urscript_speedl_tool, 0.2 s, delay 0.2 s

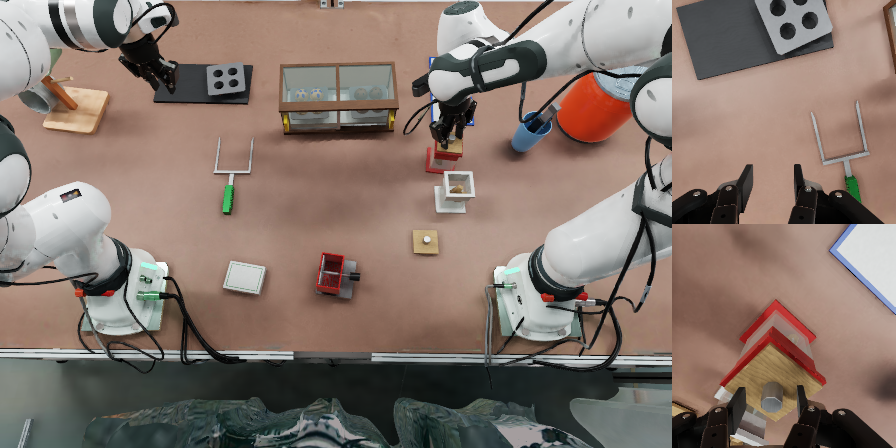R 304 912 586, 18 95 -25, 80 1 60, 50. L -434 793 666, 0 100 0, 96 0 -26, 41. Camera 1034, -1 93 36, 100 1 0

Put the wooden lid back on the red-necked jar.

speedl(in_tool([-0.073, -0.064, -0.097, -0.03, -0.02, -0.03]), a=5) # right
rq_move(111) # right
speedl(in_tool([0.000, 0.000, 0.000, 0.00, 0.00, 0.00]), a=5) # left
rq_move(140) # left
